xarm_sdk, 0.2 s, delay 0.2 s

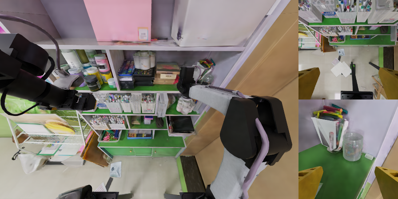R 535 -318 329, 58 -80 -16, -81 -59 3, 84. L 272 286 364, 46 1 -89, 1 -100 0, 94. Camera 42 7 610, 74 0 -67, 0 -100 1
right.set_servo_cartesian([535.0, -318.5, 328.8, 169.3, -80.4, -43.2])
right.set_gripper_position(761)
left.set_servo_cartesian([272.2, 286.2, 364.3, -179.7, -27.3, 0.6])
left.set_gripper_position(850)

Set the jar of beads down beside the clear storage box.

right.set_servo_cartesian([538.9, -337.9, 330.5, 172.7, -81.0, -48.2])
right.set_gripper_position(750)
left.set_servo_cartesian([272.4, 286.2, 364.5, -179.7, -27.4, 0.5])
